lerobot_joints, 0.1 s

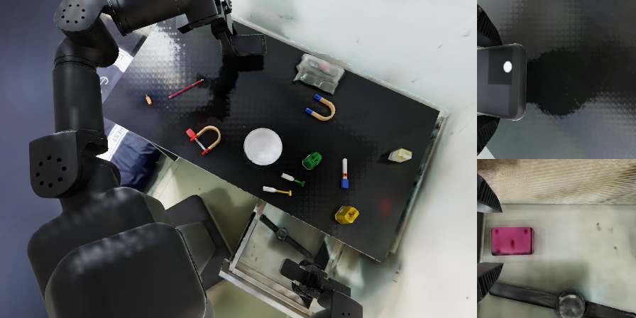R joints -77 -66 110 -118 9 20 66, 308 -275 -130, -15 -1 -99, 82 55 -14, 57. L joints -101 71 -98 -77 -128 -60 44, 501 527 47, 31 -15 -94, 43 90 0, 78. Camera 228 19 808, 11 19 -98, 87 -49 0
{"right_j1.pos": -77.0, "right_j2.pos": -66.4, "right_j3.pos": 110.4, "right_j4.pos": -117.7, "right_j5.pos": 9.2, "right_j6.pos": 20.0, "right_j7.pos": 66.4, "right_grip.pos": 61, "left_j1.pos": -100.8, "left_j2.pos": 71.3, "left_j3.pos": -98.3, "left_j4.pos": -77.2, "left_j5.pos": -128.3, "left_j6.pos": -60.0, "left_j7.pos": 43.7, "left_grip.pos": 83}

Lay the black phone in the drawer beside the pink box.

{"right_j1.pos": -82.6, "right_j2.pos": -72.4, "right_j3.pos": 107.5, "right_j4.pos": -127.4, "right_j5.pos": 7.6, "right_j6.pos": 22.2, "right_j7.pos": 73.6, "right_grip.pos": 62, "left_j1.pos": -102.5, "left_j2.pos": 72.7, "left_j3.pos": -96.4, "left_j4.pos": -88.0, "left_j5.pos": -124.2, "left_j6.pos": -66.0, "left_j7.pos": 39.0, "left_grip.pos": 40}
